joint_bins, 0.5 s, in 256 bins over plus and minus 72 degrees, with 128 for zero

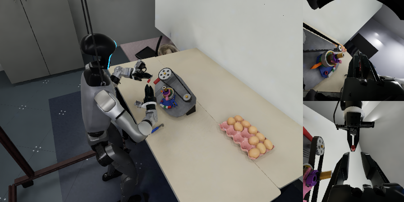R joints -44 -43 64 3 -68 11 -59, 252 19 160, 23 83 51, -67 -24 70, 26. L joints -23 6 30 -28 -72 69 -19, 279 63 196, 59 -76 26, -66 -27 70, 5. Camera -68 -805 863, 28 68 -67, 93 -38 0

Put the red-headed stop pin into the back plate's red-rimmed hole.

128 132 128 128 128 131 130 80 128 128 128 128 128 128 128 0
